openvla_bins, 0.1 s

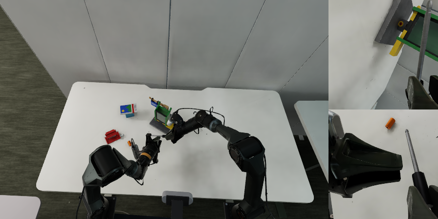R 21 136 990, -70 44 57, 35 -48 80, 14. L -32 157 984, 37 -45 81, -19 -89 -41, 16. Camera 1042, 3 -53 -85

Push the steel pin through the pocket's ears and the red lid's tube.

128 128 128 128 128 128 0 127 129 126 128 128 128 42
